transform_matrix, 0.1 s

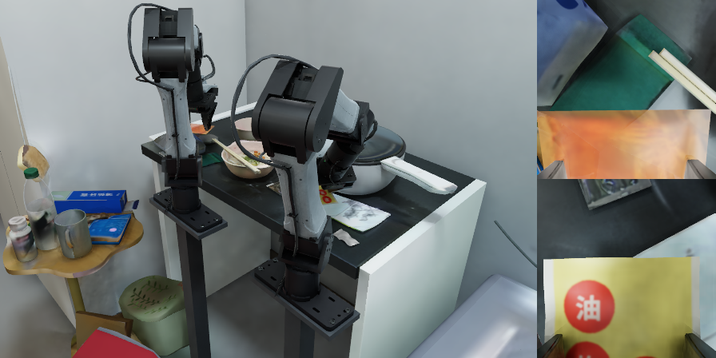R 210 -29 84, 16 53 -83, 92 -39 -8, 55. L 173 382 118, 14 8 -99, 52 -86 0, 56. Camera -496 -650 628, 58 65 -49, 74 -67 0
right matrix: 0.370 0.915 0.159 0.210 0.748 -0.395 0.533 -0.029 0.551 -0.078 -0.831 0.084; gripper: 0.055
left matrix: 0.845 0.517 0.139 0.173 0.510 -0.856 0.084 0.382 0.162 0.000 -0.987 0.118; gripper: 0.056

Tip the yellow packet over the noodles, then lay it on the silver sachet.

right matrix: 0.354 0.917 0.182 0.209 0.791 -0.398 0.466 -0.069 0.499 -0.021 -0.866 0.076; gripper: 0.049
left matrix: 0.845 0.517 0.138 0.173 0.510 -0.856 0.083 0.382 0.161 0.000 -0.987 0.117; gripper: 0.050
